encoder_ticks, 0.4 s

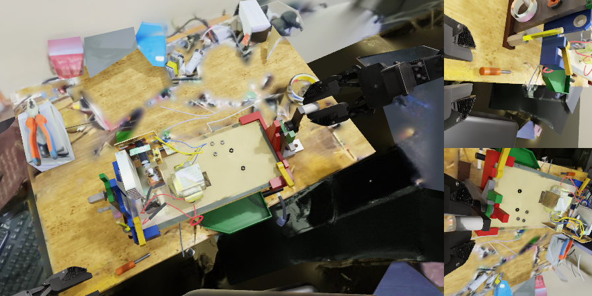R joints -79 -75 93 -92 -32 -23 51, 469 -239 225, 18 74 -64, 89 15 43, 20. L joints 96 82 41 -102 36 -32 -31, 227 306 55, 27 -76 -59, -94 -33 0, 31. Camera 157 24 823, 40 -9 -91, -21 -98 0
1147,1190,3103,1004,1686,1786,2628,20,3144,2981,2513,889,2460,1686,1694,31

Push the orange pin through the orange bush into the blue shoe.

1151,1168,3108,978,1693,1784,2620,0,3144,2981,2513,889,2460,1686,1694,31
